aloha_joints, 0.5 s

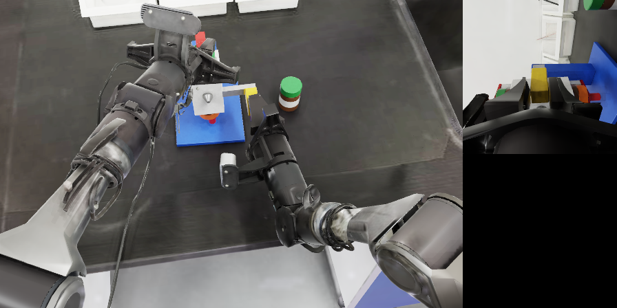R joints 34 133 -69 29 -62 -103, 528 -61 128, 98 17 0, 0 1 -100, 20. L joints -27 123 -105 6 9 -7, 581 25 234, 83 -39 -39, 43 90 0, 25. Camera 13 50 819, 52 -7 -85, -14 -99 0
[-0.463, 2.155, -1.824, 0.110, 0.154, -0.123, 0.28, 0.600, 2.323, -1.204, 0.512, -1.076, -1.801, 0.23]

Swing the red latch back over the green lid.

[-0.432, 1.936, -1.546, 0.113, 0.165, -0.114, 0.27, 0.599, 2.322, -1.200, 0.507, -1.071, -1.802, 0.19]
